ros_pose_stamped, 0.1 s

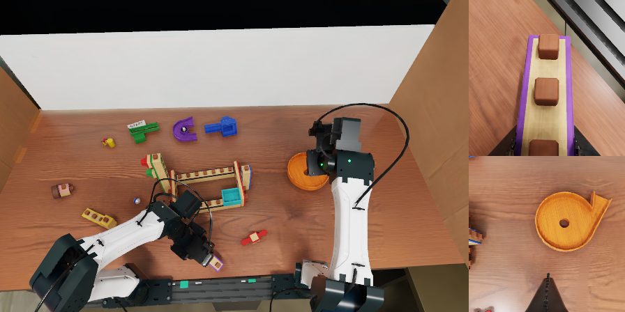R 281 -283 299, 59 -2 -80, 7 -99 8, 0. L 104 58 66, -21 -43 -88, -76 64 -13, 32. Camera -150 -30 964, 56 -2 -83, -4 -100 0
right_pose: {position: {x: 0.2814, y: -0.2829, z: 0.2988}, orientation: {x: 0.949, y: 0.045, z: 0.312, w: 0.027}}
right_gripper: {position: 0.0000}
left_pose: {position: {x: 0.1039, y: 0.0579, z: 0.0657}, orientation: {x: 0.393, y: -0.885, z: 0.159, w: 0.192}}
left_gripper: {position: 0.0317}

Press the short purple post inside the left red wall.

right_pose: {position: {x: 0.2843, y: -0.2962, z: 0.2909}, orientation: {x: 0.953, y: 0.026, z: 0.297, w: 0.052}}
left_pose: {position: {x: 0.1269, y: 0.0645, z: 0.0746}, orientation: {x: 0.341, y: -0.927, z: 0.135, w: 0.072}}
left_gripper: {position: 0.0000}
